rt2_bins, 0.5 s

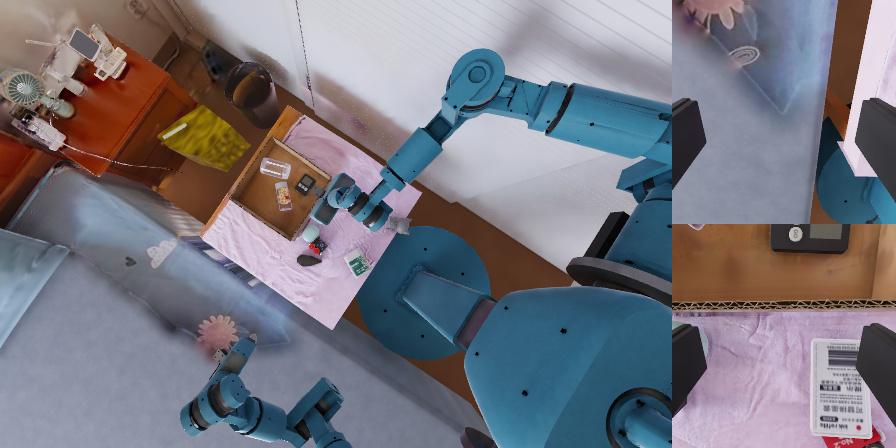R 527 -58 105, 24 5 -97, 2 -100 -5, 72. L 467 427 188, 2 0 -100, 3 -100 0, 72. Camera 429 21 1052, 3 -4 -100, -83 -56 0

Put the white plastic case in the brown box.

0 86 90 105 119 143 122 0 128 128 128 128 128 128 0
